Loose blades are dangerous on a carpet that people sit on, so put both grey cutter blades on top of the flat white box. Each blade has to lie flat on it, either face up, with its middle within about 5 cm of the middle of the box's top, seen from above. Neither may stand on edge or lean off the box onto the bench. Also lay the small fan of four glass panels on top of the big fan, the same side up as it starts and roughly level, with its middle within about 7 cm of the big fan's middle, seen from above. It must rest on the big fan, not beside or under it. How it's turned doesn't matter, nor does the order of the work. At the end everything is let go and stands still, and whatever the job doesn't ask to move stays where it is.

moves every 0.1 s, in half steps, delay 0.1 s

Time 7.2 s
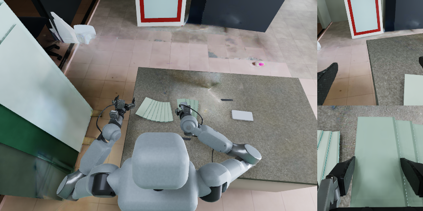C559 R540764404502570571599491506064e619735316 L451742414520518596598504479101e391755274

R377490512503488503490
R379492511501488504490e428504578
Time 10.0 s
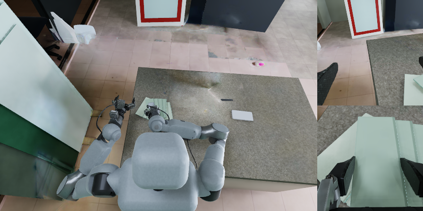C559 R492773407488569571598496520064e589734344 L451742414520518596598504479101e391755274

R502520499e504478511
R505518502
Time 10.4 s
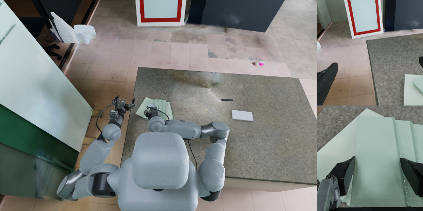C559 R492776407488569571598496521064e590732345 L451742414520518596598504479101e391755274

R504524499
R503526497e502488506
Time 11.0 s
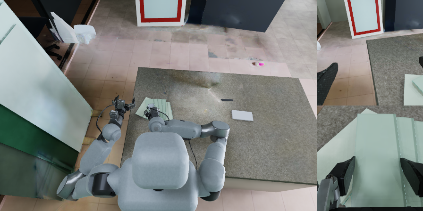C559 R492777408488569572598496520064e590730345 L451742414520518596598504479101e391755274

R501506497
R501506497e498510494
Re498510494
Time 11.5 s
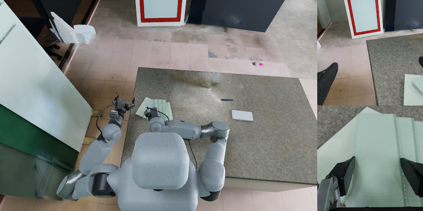C559 R492777407488569572598496520064e590731345 L451742414520518596598504479101e391755274

hold
R500500500500500500520
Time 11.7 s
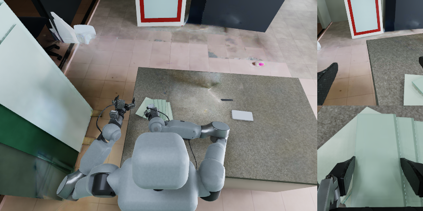C559 R492777407488569572598496520064e590731345 L451742414520518596598504479101e391755274

R500500500500500500520
R500500500500500500517
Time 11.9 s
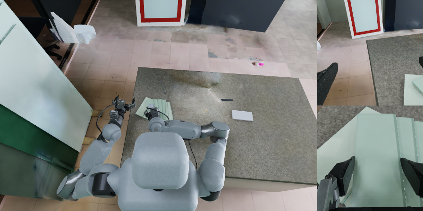C559 R492777407488569572598496520071e590731345 L451742414520518596598504479101e391755274

R499502498500500500506
hold
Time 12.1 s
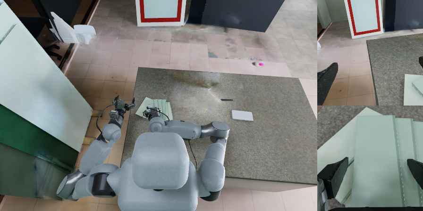C559 R492777407488569572598496520082e590732345 L451742414520518596598504479101e391755274

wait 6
R499486498
R499472498
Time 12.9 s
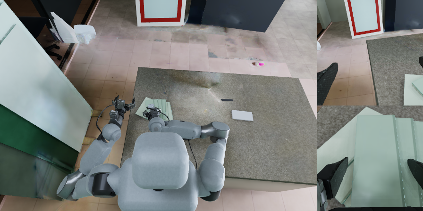C559 R492777407488569572598496520083e590732345 L451742414520518596598504479101e391755274

R505436490
R514412480
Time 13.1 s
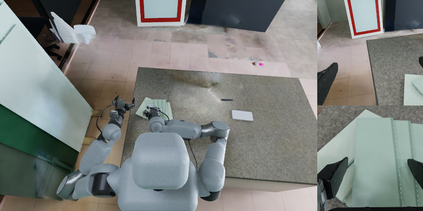C559 R492774406489569571598496520083e590730345 L451742414520518596598504479101e391755274

R536416464499478503500e580432487
R556436448497460503500e636410452
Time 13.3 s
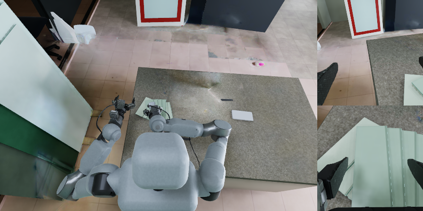C559 R494765403485570570597497524083e595726345 L451742414520518596598504479101e391755274

R582462439497456499490
R579486428496452499490
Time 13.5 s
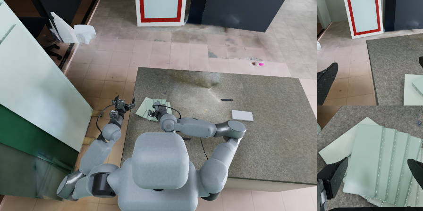C559 R501760398474570566592498538081e609717338 L451742414520518596598504479101e391755274

R585500428496454499482
R588502431495454498487e608422354
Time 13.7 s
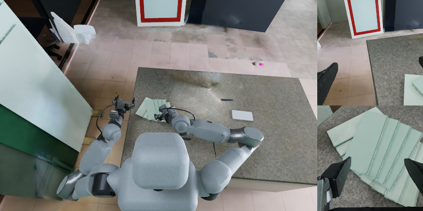C559 R509759391462571559583499555073e623711326 L451742414520518596598504479101e391755274

R585506430494454496481e582420359
R592508431494454496487
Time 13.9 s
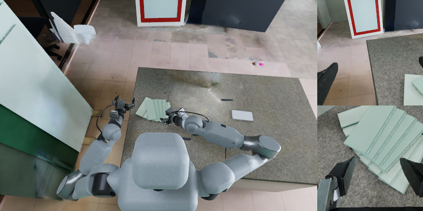C559 R517760384453572550572499569062e633704311 L451742414520518596598504479101e391755274

R594512429494454496481
R600514429494452494487e528464386
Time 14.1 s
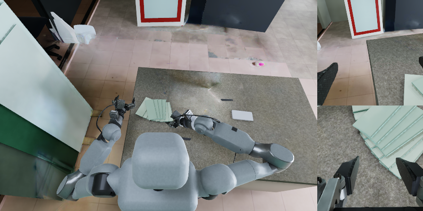C559 R525760377445573540559500581051e639698299 L451742414520518596598504479101e391755274

R603518430494452494492e517472405
R601522433494452494500e510482426
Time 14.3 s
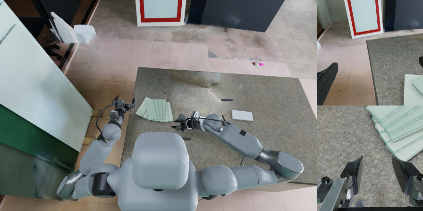C559 R536761368439575525539500592042e641695287 L451742414520518596598504479101e391755274

R591540445494456494500
R573554455496460495500
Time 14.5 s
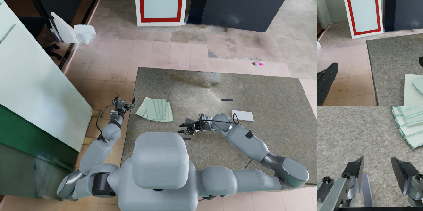C559 R543764364438577516525501597042e642694283 L451742414520518596598504479101e391755274

R550562472497478497500
R531562485497494497500
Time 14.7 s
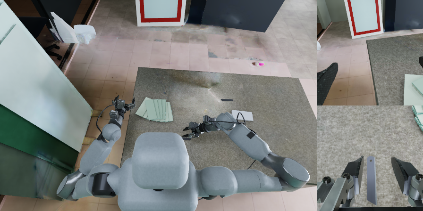C559 R549769360437578507512501599042e642694282 L451742414520518596598504479101e391755274

R516546490
R508528493
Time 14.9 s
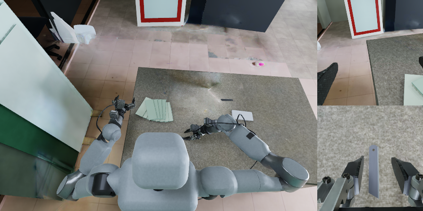C559 R551775359438578505510502599042e642694282 L451742414520518596598504479101e391755274

R504512499
R504506499
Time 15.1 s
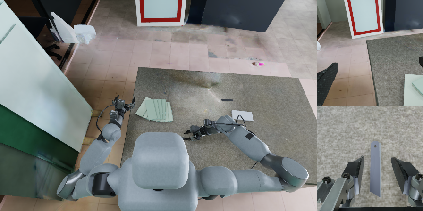C559 R552777358438578505510502599042e642694282 L451742414520518596598504479101e391755274

R503502501
hold
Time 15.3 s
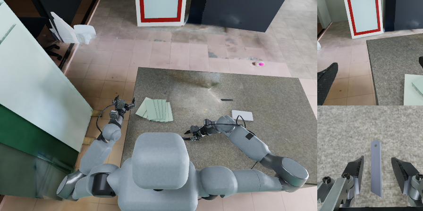C559 R552777358438578505510502599042e642694282 L451742414520518596598504479101e391755274

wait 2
R502508499
R502512499
R499510498
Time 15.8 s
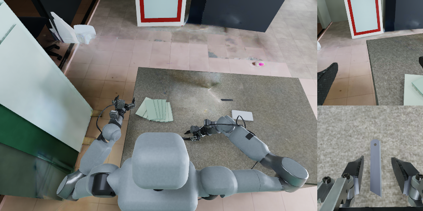C559 R552778358438579505511502599042e642694282 L451742414520518596598504479101e391755274

R499510498500498500500
R499514498
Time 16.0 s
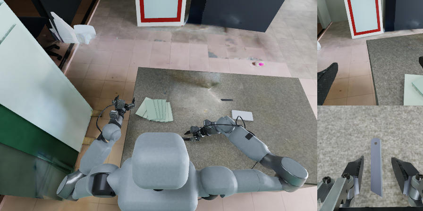C559 R552779358438579505510502599042e642694282 L451742414520518596598504479101e391755274

R499510498
R499510498
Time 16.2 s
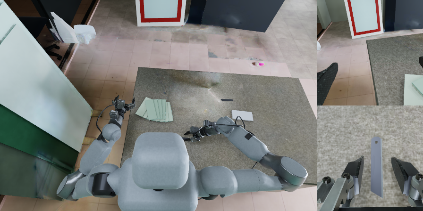C559 R552780358438579504510502600042e642694283 L451742414520518596598504479101e391755274

R499512498500498500500
R499512498
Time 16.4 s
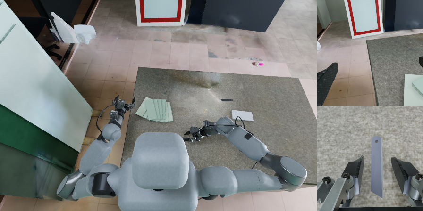C559 R552781358438579504509502600042e642694283 L451742414520518596598504479101e391755274

R500508500
R500506500
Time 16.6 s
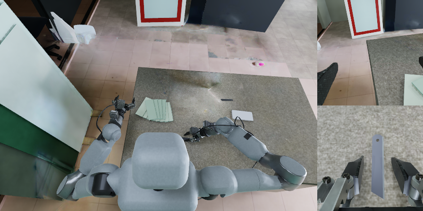C559 R552782358438579504509502600042e642695284 L451742414520518596598504479101e391755274

R500506500
R499508498
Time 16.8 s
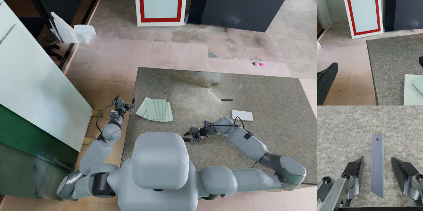C559 R552783358438579504509502600042e642695284 L451742414520518596598504479101e391755274

R500508500
R500508500
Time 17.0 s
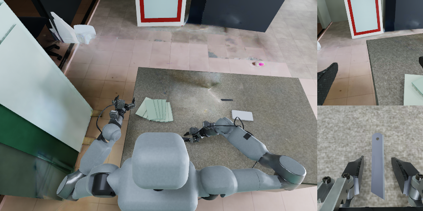C559 R552783358438579504509502600042e642695284 L451742414520518596598504479101e391755274

R500506500
R499508498
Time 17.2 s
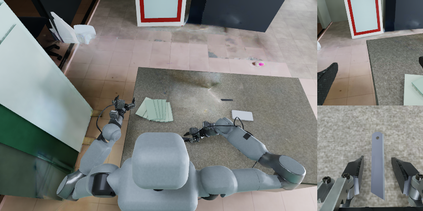C559 R552784358438579504509502600042e642695284 L451742414520518596598504479101e391755274

R499510498
R501512497
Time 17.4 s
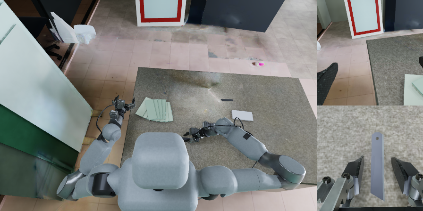C559 R552784358438578504509502600042e642695284 L451742414520518596598504479101e391755274

R500500500
R500500500500500500500
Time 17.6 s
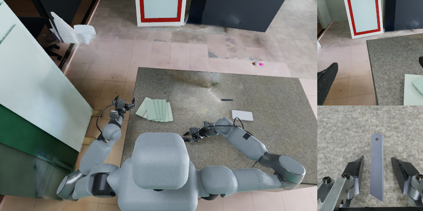C559 R551784358438578504509502600042e642695285 L451742414520518596598504479101e391755274

hold
hold
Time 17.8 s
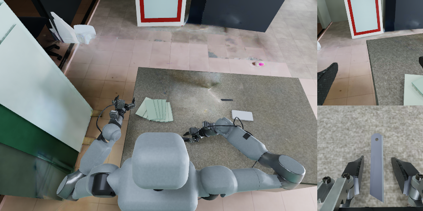C559 R551784358438578504509501600042e642695285 L451742414520518596598504479101e391755274

R502502499500500500460
R502502499500500500460
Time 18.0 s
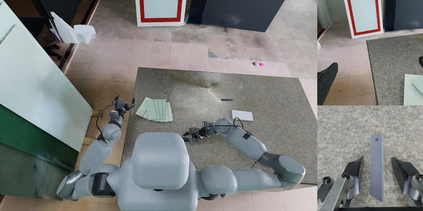C559 R551784358437578504508501600036e642695285 L451742414520518596598504479101e391755274

R502502499500500500472
R502502499500500500485
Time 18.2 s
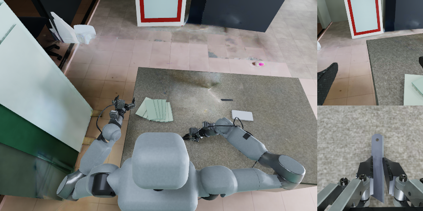C559 R551784358437578504508501600017e642695285 L451742414520518596598504479101e391755274

R502502499500500500485
R502502499500500500485
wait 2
R503494501
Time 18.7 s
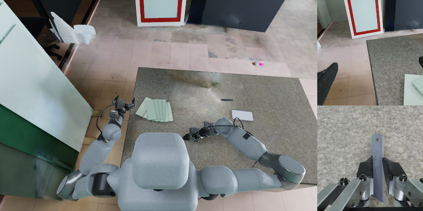C559 R551784358437578504508501600017e642695284 L451742414520518596598504479101e391755274

R504484501
R508462506500504500490
R508442510500506500490
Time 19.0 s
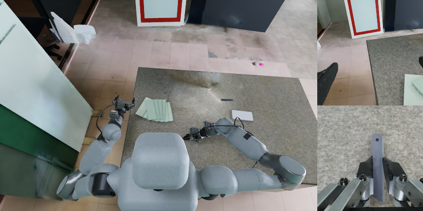C559 R553783358438578504509502600017e642695283 L451742414520518596598504479101e391755274

R518434515503524501490
R529434522503540501490
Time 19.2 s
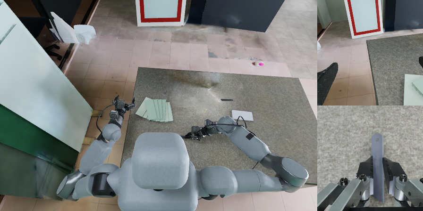C559 R555778359439579507515502599017e642693280 L451742414520518596598504479101e391755274

R541448521503546501490
R545458525503546501490
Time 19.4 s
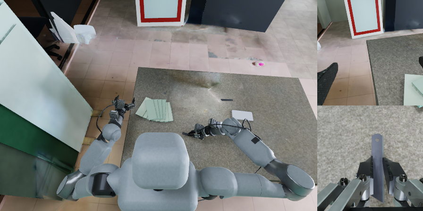C559 R559772361441579518531502595017e642691272 L451742414520518596598504479101e391755274

R553474524500548500490
R554480528503548501490
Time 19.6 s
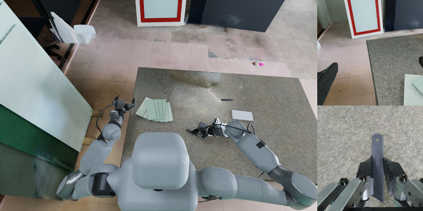C559 R565769363445579529548502587017e641689264 L451742414520518596598504479101e391755274

R554488528503548501490
R555494525500550500490e491474463
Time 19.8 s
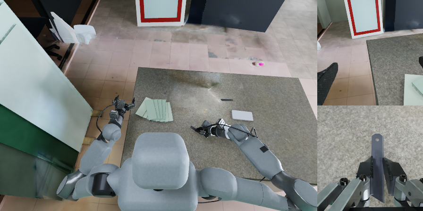C559 R572768366452578539564501577017e640688258 L451742414520518596598504479101e391755274

R554496526500548500490e493474473
R555498523500548500490
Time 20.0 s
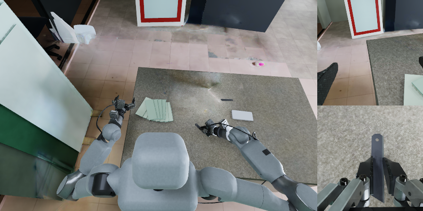C559 R578768369460578548578501563017e639686255 L451742414520518596598504479101e391755274

R555496525501548502490
R553494524501548502490
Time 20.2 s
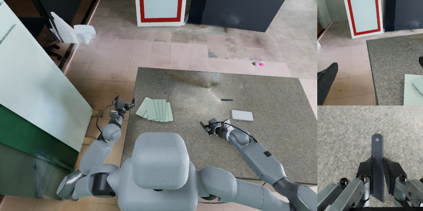C559 R586768372473578556591501543017e639684252 L451742414520518596598504479101e391755274

R554494526500548500490
R552494526500548500490e505492520
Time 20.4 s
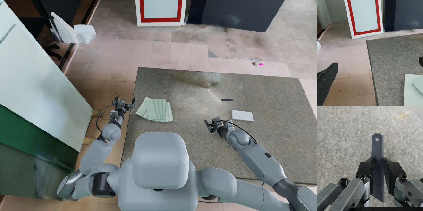C559 R591768374482578559596501529017e639684252 L451742414520518596598504479101e391755274

R549494530501546502490e507494532
R549496530501546502490
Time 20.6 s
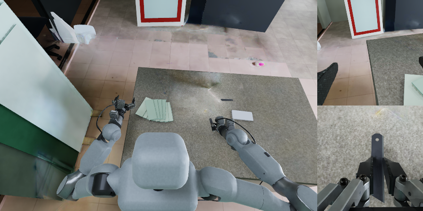C559 R598768376493579561600501510017e639684254 L451742414520518596598504479101e391755274

R552494533503548501490
R554492534503548501490
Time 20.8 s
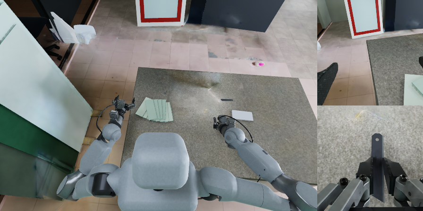C559 R603768379505579561600501491017e640685258 L451742414520518596598504479101e391755274

R555492536503548501490
R556492538503548501490
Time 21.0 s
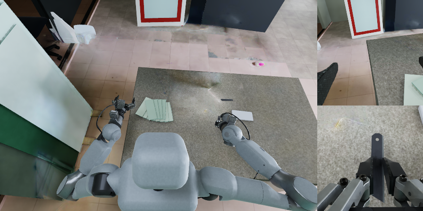C559 R609768382517579559596500473017e641687263 L451742414520518596598504479101e391755274

R556492538503550501490
R558492539503550501490
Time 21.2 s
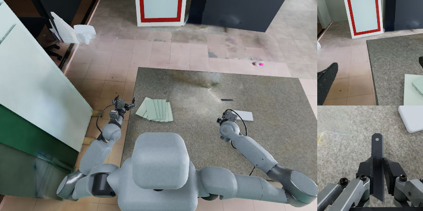C559 R615768385528579555589500455017e642690270 L451742414520518596598504479101e391755274

R556492540503548501490
R560492538503550501490
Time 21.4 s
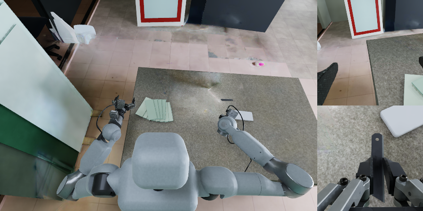C559 R621768388538578549579500439017e642693278 L451742414520518596598504479101e391755274

R558494539503550501490
R560494538503550501490
